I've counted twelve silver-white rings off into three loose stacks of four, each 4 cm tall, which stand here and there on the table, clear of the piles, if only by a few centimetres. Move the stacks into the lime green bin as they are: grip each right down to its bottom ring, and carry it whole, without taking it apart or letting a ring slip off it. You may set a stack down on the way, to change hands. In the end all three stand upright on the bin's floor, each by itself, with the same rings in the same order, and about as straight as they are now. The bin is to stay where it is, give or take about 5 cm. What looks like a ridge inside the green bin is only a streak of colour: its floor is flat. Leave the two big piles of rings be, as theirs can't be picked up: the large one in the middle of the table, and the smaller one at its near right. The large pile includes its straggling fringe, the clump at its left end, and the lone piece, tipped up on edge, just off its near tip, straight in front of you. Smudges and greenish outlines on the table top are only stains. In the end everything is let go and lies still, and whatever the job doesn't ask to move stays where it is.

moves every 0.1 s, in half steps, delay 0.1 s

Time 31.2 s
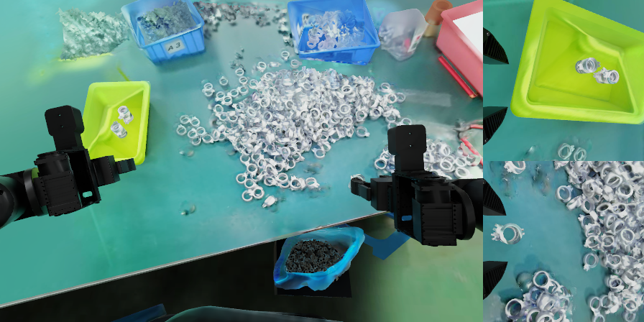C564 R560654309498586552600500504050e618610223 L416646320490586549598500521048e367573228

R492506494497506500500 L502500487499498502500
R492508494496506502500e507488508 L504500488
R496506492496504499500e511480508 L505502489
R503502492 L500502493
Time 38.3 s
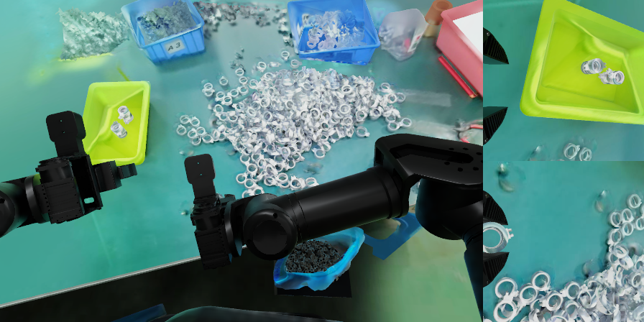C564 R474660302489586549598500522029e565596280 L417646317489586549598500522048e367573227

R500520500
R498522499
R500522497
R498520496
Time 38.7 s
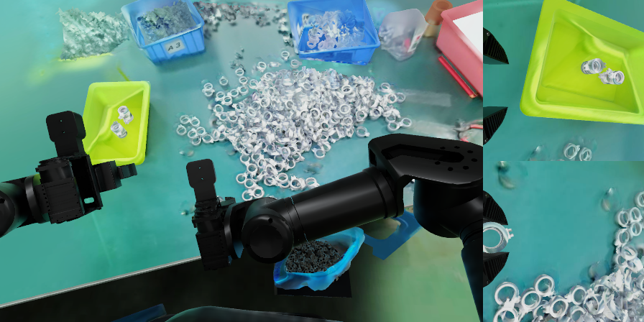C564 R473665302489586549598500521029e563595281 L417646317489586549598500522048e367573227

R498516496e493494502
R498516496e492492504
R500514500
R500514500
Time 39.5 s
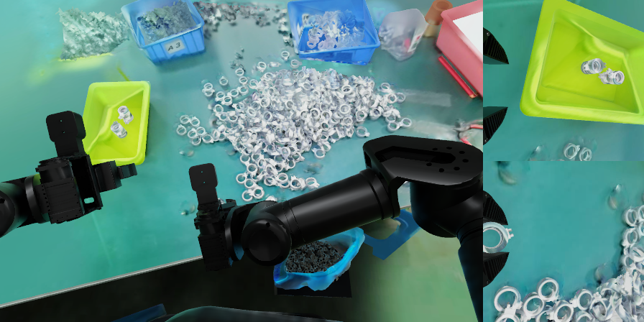C564 R473669302489586549598500521029e562595281 L417646317489586549598500522048e367573227

R498504496
R498504496
R501504496
R501504496
R501504496
R501504496500500500514
R502504497500500500513
R502502497498498499511
R499496502500500500505
R498480506
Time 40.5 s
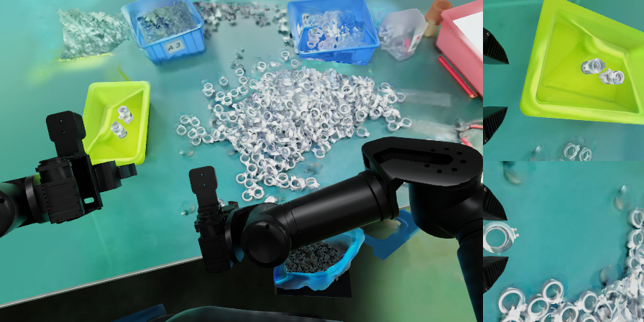C564 R473671301489587548598500522040e562595281 L417646317489586549598500522048e367573227

R499470504
R499448502
R502434501
R505426504 L514500495
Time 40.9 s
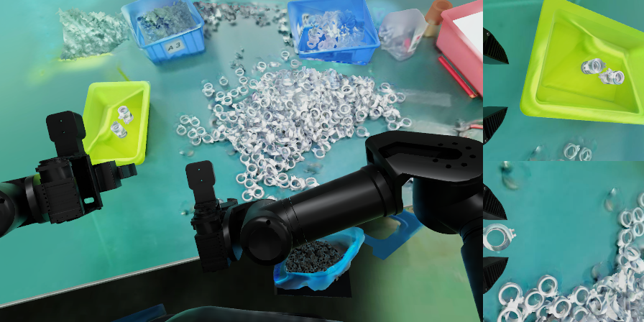C564 R473663301490587549598500521041e563592282 L417646317489586549598500522048e367573227

R515428503e518444513 L525500489
R515442503e516442512 L528502488
R526452505 L543504485
R544458500 L561506478
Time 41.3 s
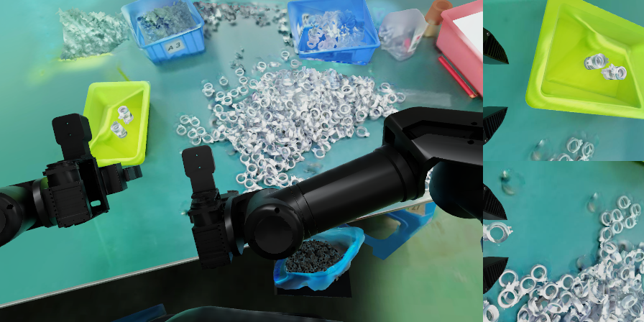C564 R475651301489587549598500521041e565584284 L420646316488586549597500523048e367573228

R559468501 L571508470
R561480498e560452492 L568506471
R564492497e558450488 L568508471
R567494500 L570510472
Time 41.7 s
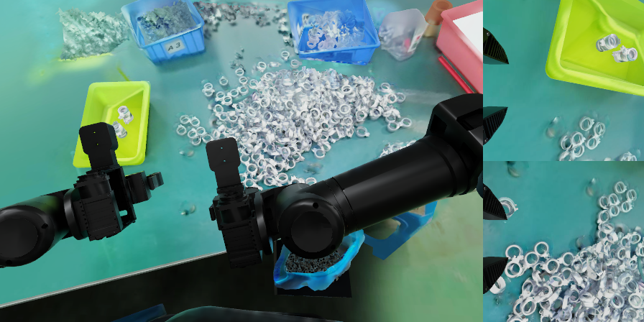C564 R487645300489587549598501521041e577576282 L434647311488586549597500523048e370573238

R568500498 L570512472
R566500498 L568512471
R567500497e562470469 L568514471e535524563
R567498497e562468466 L568516471e542530565
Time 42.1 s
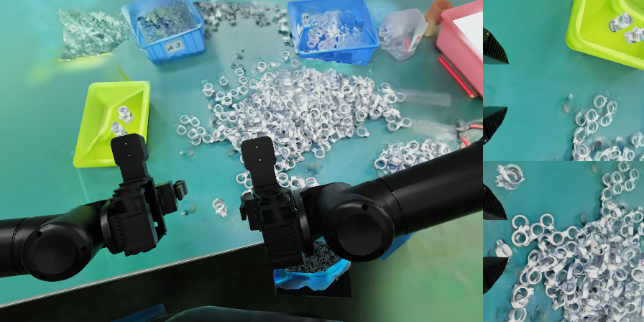C564 R499645300489587549598500521041e589573278 L446648306488586549597500523048e375574250

R568498498 L571516470
R566500498 L568516471
R561500498 L562518473
R551498498 L551516478
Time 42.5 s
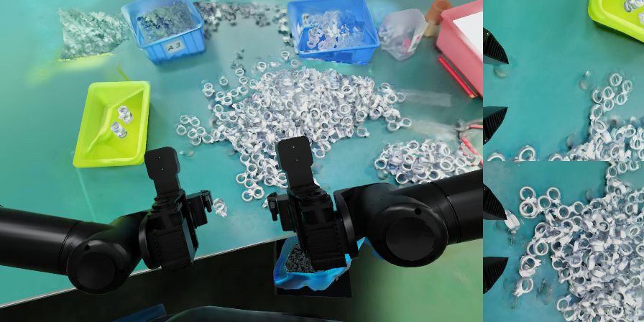C564 R514645300489587549598500522041e603568270 L461652300488586549597500523048e387579265

R541498498 L538508486
R523498499 L520504493
R520500500 L516504495
R520500500 L519504494e543482529
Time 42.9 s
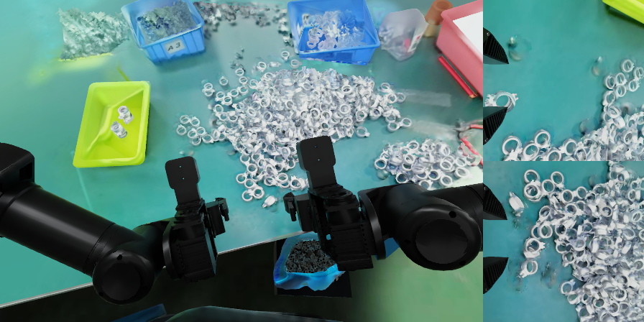C564 R521645299489587549598500521041e609567264 L468654297489587549597500522048e397575276

R522498501 L519504494e546480529
R517498500 L518504496
R514498501 L515502496
R513500499 L512502497e534480518
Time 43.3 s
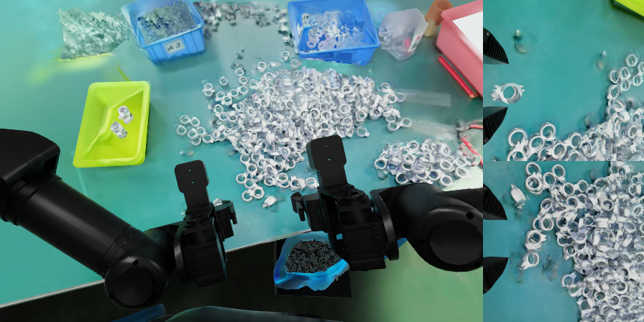C564 R525645299489587549598500521041e613566260 L471655296489587549597500522048e405572281

R513500499 L511504495e539474518
R513500499 L511500498
R510498500 L511502498
R506498499 L507502500e521484508
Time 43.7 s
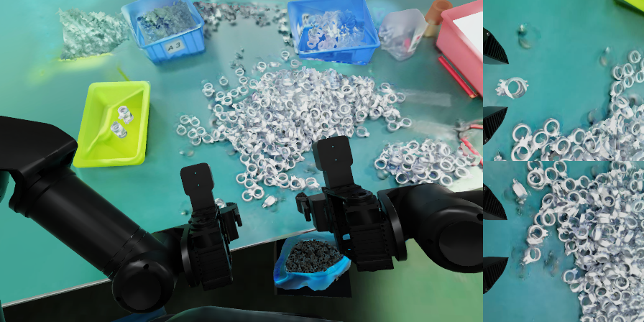C564 R527645299489587549598500521041e615566258 L474655295489587549597500522048e412569284

Le515484506
L500496503
hold
hold
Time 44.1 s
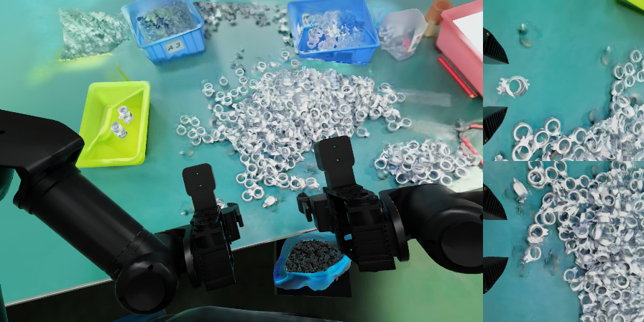C564 R528645299489587549598500521041e615566257 L474656295488587548597501523048e414568285

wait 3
L498522516500498497500
L496546532
L489556529e514512505
L490554520e523508509
L492540514
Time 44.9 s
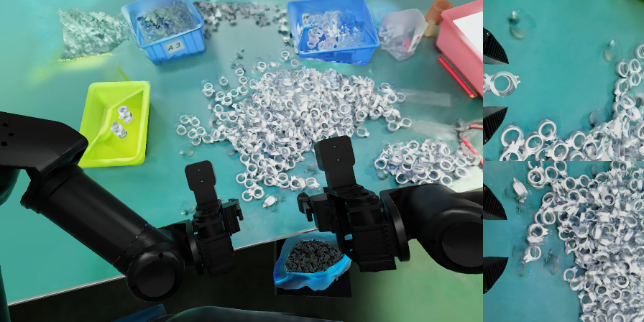C564 R528645299489587549598500521041e615566257 L474664300490587549597499523048e414570285

L494534508
L497526500
L498518499e521500508
L500508500500500500460e520494507
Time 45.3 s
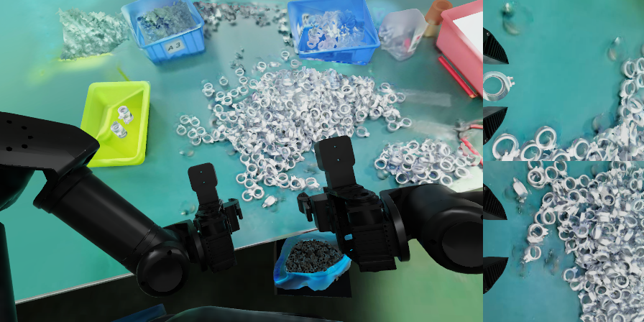C564 R528645299489587549598500521041e615566257 L473670301489587548597499523048e416572286

L499500502502500501460
L500500500500500500462
L498500499499500502471
L498500499500498500471
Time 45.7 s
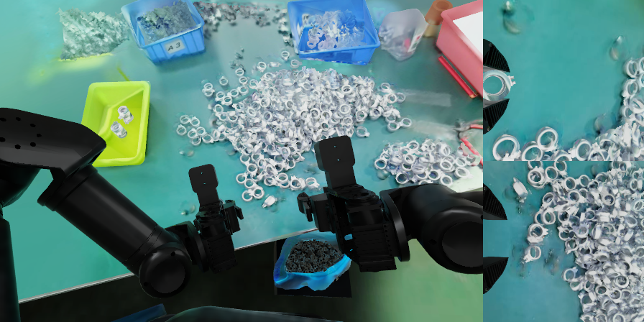C564 R528645299489587549598500521041e615566257 L473671301489587549597499523030e419571287

L500500500500498500471
L500488500
L501476498
L495446506
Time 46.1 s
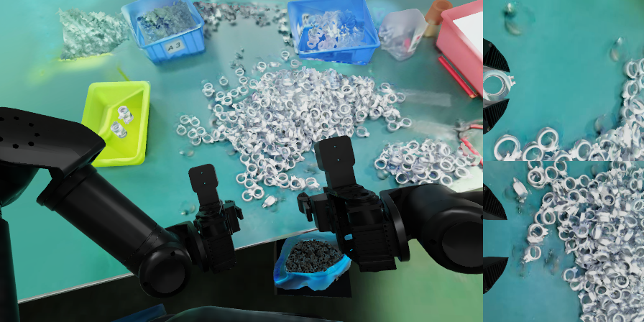C564 R528645299489587549598500521041e615566257 L473669301489587548597500523030e417570286

L487426511
L470410528503516500490e418402452
L453404537503532500490e379386411
L463436530504518498490
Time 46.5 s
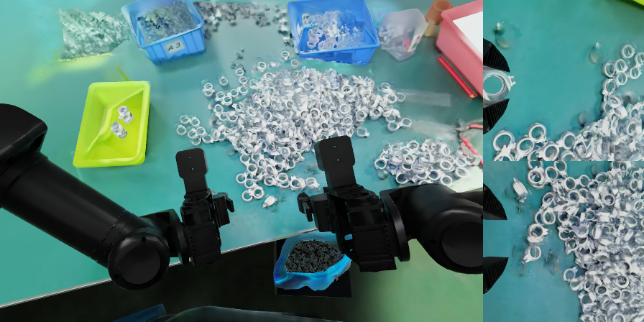C564 R528645299489587549598500521041e615566257 L470658302491587548598500517030e409559282

L485474517
hold
hold
hold
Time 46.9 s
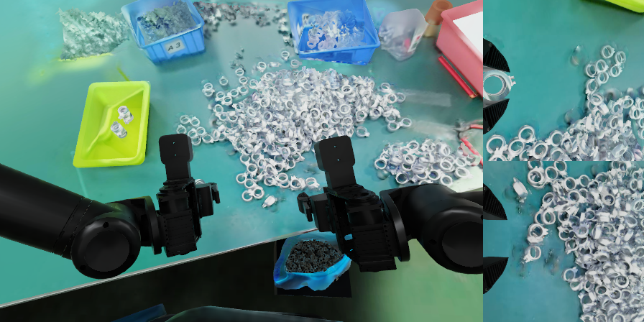C564 R528645299489587549598500521041e615566257 L466650306496587550600499509030e398550273

hold
L486498509
L471496519
L452492532502502501490
L442490539
L437490545502502501490
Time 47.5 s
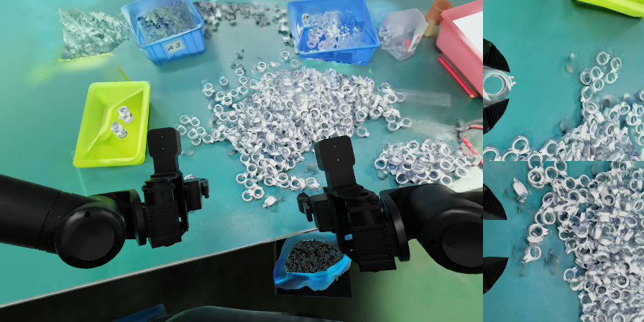C564 R528645299489587549598500521041e615566257 L459649310497587549600499508030e392549267

L438492544e449506445
L435494544502500501490e452514447
L438498541500502500490
L438496544
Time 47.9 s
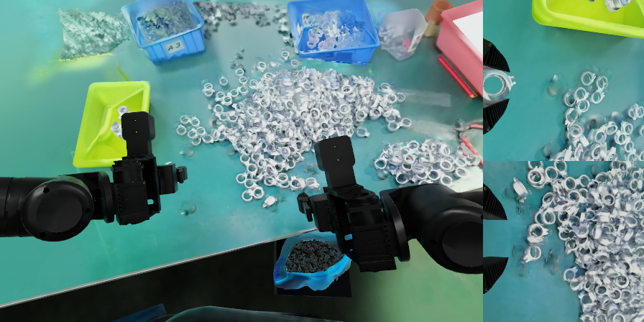C564 R528645299489587549598500521041e615566257 L447649318498587549600500505030e382549257

L437494545503502500490
L436496543e474518464
L435498542502500501490e476522468
L439498542
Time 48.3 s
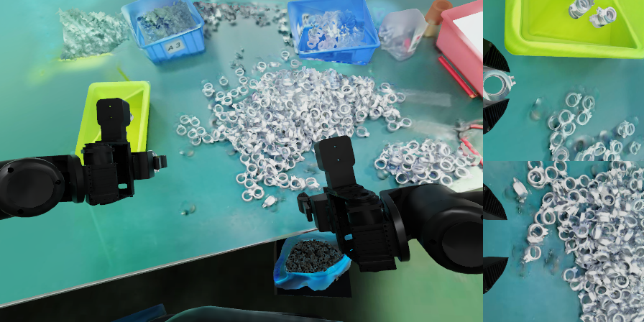C564 R528645299489587549598500521041e615566257 L436649325499587549600499503030e378550250

L438494544502502501490
L436496543
L435496542502502501490e489516487
L435498542e490518490
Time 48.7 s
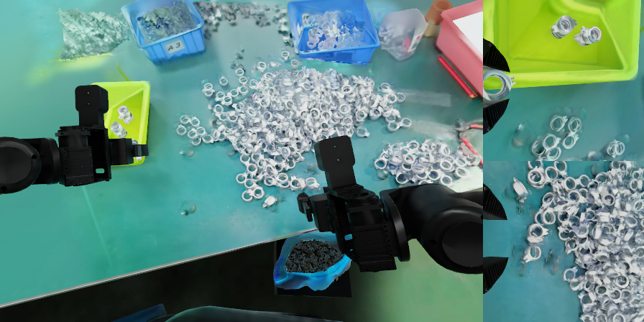C564 R528645299489587549598500521041e615566257 L422648334500587549600500500030e375552246

L438500541501502498490
L439508539
L437516538500502503490
L446536530
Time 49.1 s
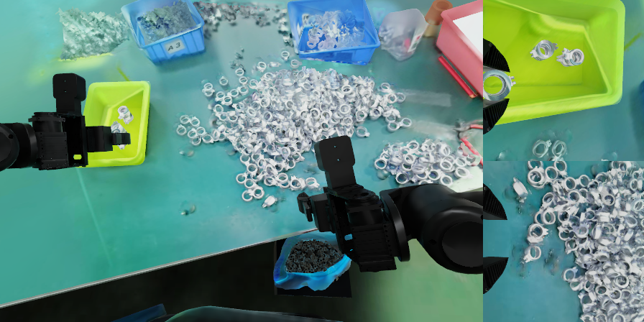C564 R528645299489587549598500521041e615566257 L410649342502586550600499498030e375554246

L454550526
L469560512e506526522
L482556504e503528517
L493546502
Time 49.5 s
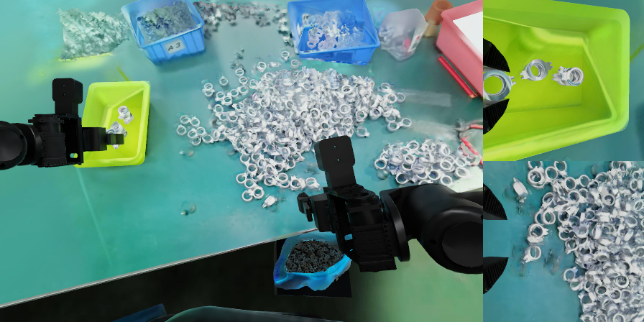C564 R528645299489587549598500521041e615566257 L402657346501586550600500497030e376556250

L496526502
L499520502
L500522503
L500524500
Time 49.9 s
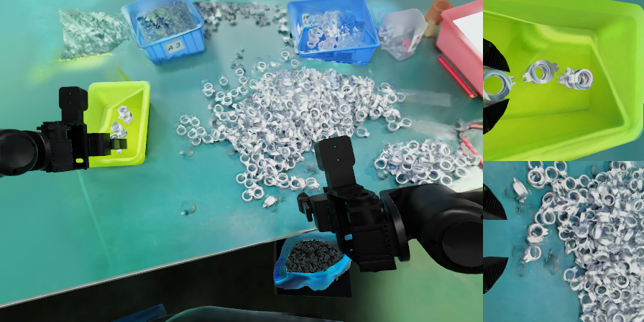C564 R528645299489587549598500521041e615566257 L401664347501587550600500498030e377559252

L502518501
L500514503
L500512503
L502512501
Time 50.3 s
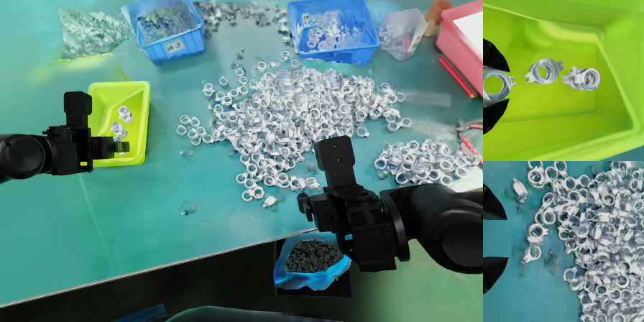C564 R528645299489587549598500521041e615566257 L401668347501587550600500498030e378560254

L502512501
L500512503
L500506503
hold
